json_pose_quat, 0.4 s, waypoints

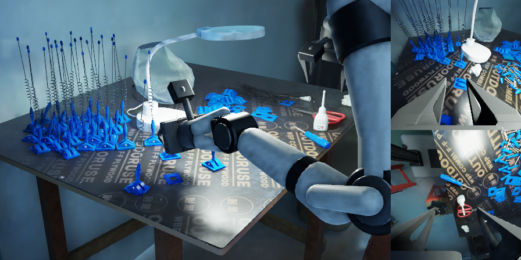R 314 -177 147, 4 0 -100, 100 1 4, 89. L 483 183 75, 91 -22 -35, -24 -97 0, 41. Camera -210 805 486, 64 -65 -40, -71 -70 -1
{"right": {"position": [0.314, -0.177, 0.147], "rotation": [0.013, 0.705, 0.709, 0.012], "gripper": 0.089}, "left": {"position": [0.483, 0.183, 0.075], "rotation": [0.068, 0.815, -0.099, 0.566], "gripper": 0.041}}

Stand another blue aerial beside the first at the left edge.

{"left": {"position": [0.538, 0.149, 0.069], "rotation": [0.072, 0.813, -0.104, 0.569], "gripper": 0.042}}
